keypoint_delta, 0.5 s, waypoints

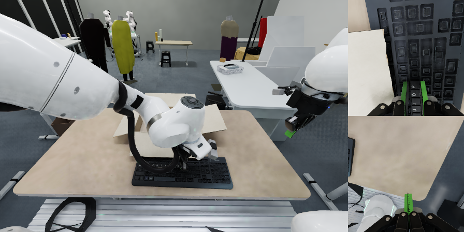R 452 361 366, 0 100 0, 94 0 34, 0. L 49 539 343, 0 100 6, -2 6 -100, 22. Camera 574, 1 61 79, 100 -2 0

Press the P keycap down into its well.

R500500500495500498504500501 L500499500500499520499502476
